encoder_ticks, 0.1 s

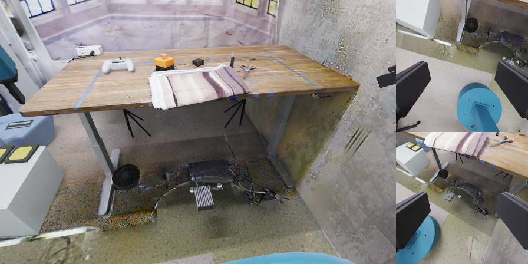R joints 103 38 87 101 -30 50 -29, 354 -473 235, 65 36 -67, 48 -88 0, 72. L joints -46 60 11 -80 73 -99 118, 489 349 183, 36 10 -93, 26 -97 0, 72. Torso joints 0. Base. Head -10 39. Camera 58 -10 386, 76 -14 -63, -18 -98 0
3216,2478,3037,3195,1706,2614,1712,72,1523,2732,2177,1141,2877,916,3387,72,0,0,0,2048,1931,2491

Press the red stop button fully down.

3216,2478,3037,3195,1706,2614,1712,72,1523,2731,2177,1141,2877,916,3387,72,0,10,0,2048,1931,2491
